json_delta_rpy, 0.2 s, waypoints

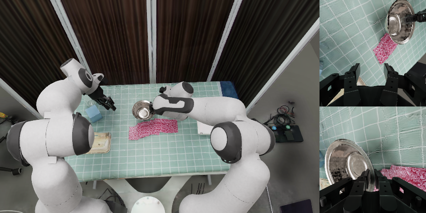R 553 16 90, 1 51 -86, -3 -86 -51, 9. L 522 249 167, -19 -48 -86, -32 -80 51, 45. Camera -17 -49 1189, 49 2 -87, 8 -100 2

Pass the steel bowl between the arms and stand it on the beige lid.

{"right": {"position": {"x": -18.9, "y": 24.7, "z": 5.8}, "rotation": {"roll": -0.3, "pitch": -0.3, "yaw": -2.0}, "grip": 0.00}}
